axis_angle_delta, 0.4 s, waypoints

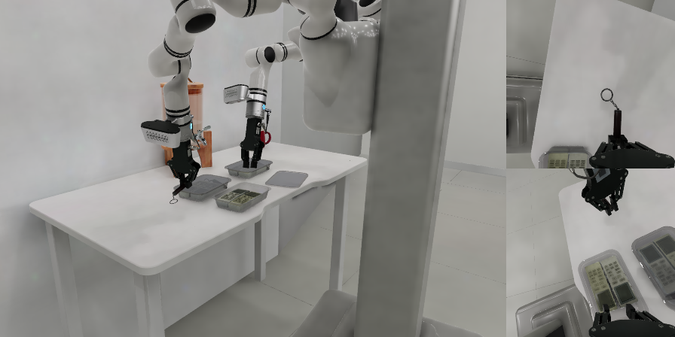R 235 89 109, -10 33 -94, 93 -30 -21, 31. L 304 291 92, 14 -22 -96, 98 15 11, 11. Camera -394 1014 425, 53 -80 -28, -83 -56 0

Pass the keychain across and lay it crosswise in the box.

right position: 4.0 -7.3 3.2; rotation: 0.11 0.49 -0.87 37.9; gripper: 3.0
left position: -2.1 -11.9 1.2; rotation: -0.26 -0.47 -0.84 35.6; gripper: 0.0
